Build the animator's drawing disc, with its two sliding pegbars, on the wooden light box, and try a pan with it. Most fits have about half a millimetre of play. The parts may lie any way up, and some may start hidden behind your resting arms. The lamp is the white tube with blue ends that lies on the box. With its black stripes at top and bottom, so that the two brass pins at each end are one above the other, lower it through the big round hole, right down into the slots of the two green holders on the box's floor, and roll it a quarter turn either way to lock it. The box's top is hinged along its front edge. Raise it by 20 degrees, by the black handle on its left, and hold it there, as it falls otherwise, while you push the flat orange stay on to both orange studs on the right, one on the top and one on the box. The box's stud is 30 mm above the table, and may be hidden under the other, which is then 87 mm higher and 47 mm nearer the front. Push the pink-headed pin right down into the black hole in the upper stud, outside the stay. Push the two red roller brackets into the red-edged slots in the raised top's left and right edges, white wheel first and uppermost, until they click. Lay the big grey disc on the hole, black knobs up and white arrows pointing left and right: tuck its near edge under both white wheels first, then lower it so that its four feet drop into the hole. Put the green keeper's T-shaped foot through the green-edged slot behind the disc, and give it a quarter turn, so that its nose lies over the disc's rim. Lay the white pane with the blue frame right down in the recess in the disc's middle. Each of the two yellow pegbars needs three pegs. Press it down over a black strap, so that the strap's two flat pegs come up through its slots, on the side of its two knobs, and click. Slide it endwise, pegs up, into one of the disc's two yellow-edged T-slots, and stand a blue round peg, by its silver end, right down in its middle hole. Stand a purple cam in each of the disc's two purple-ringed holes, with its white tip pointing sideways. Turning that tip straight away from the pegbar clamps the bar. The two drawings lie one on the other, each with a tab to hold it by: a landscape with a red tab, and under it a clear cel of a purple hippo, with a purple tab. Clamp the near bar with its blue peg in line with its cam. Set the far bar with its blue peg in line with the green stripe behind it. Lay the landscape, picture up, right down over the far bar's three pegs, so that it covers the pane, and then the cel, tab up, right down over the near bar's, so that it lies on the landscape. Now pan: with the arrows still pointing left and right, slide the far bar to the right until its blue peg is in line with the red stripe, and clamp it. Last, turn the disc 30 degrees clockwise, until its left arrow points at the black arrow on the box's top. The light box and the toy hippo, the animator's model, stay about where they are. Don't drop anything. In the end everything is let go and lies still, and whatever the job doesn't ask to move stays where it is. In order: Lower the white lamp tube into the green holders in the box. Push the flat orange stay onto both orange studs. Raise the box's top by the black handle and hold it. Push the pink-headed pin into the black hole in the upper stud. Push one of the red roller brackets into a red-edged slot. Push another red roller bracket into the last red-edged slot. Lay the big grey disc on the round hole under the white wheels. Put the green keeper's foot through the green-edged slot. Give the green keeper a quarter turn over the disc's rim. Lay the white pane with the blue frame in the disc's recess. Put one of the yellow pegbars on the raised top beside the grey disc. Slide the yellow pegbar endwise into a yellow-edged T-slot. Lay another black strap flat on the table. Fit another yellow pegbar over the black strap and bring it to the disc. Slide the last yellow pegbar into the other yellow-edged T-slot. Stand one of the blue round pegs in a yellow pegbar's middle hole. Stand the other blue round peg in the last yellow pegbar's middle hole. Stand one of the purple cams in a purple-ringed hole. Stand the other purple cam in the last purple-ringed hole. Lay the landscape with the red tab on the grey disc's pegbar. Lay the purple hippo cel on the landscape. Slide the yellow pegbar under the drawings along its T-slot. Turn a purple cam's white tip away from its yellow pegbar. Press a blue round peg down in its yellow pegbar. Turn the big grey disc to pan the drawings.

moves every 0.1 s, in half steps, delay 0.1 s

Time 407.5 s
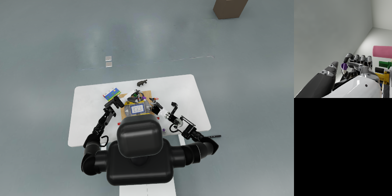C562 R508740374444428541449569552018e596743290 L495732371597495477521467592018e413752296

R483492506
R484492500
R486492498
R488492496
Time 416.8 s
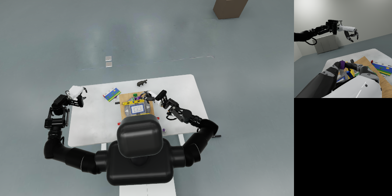C562 R488736375401498488488527595007e595724313 L387747385527593526512470594032e376715278

R492498503525496475496 L473502505503496508500
R492498503525496475496 L477504503501498508500
R491500505525496475496 L483502504501498506500
R490500503525496475496e490488513 L492500503
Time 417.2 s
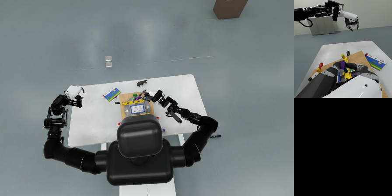C562 R486738375403519487489511599007e593720317 L382748386521594528512470595032e376715278

R490500503525496475496e490488513 L494500501
R488502498523494475496 L496500501
R488502500523494475496
R486500500525496475496
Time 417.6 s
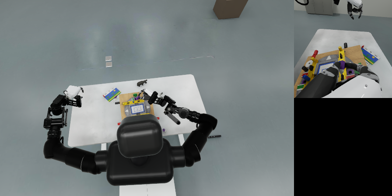C562 R484739376409540489486495599007e591716320 L381748386520594528512469594032e376715279

R486500500526496473496
R486498500525494475496
R486498500525494475496
R486502498525494475496
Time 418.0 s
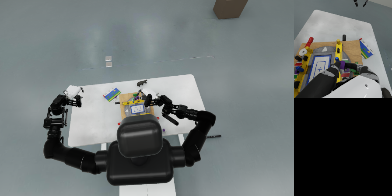C562 R482740376419559496481480596007e588712323 L381748386520594528512469594032e376715279

R486500498525494475496
R486502498525494475496
R486502500525494475496
R486508500521496477496
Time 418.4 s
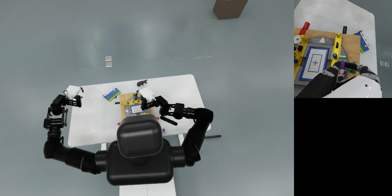C562 R480742376432573506473467590007e584708326 L381748386520594528512469594032e376715279

R488512502519496480496e474480515
R490508501509496489496
R495502505
R499508506
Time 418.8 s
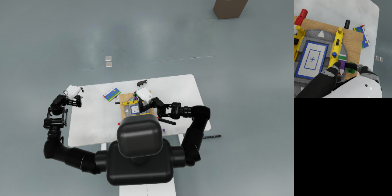C562 R478744376440579512466461586007e580705329 L381748386520594528512469594032e376715279

R499514504
R499514504
R499514504
R499514504
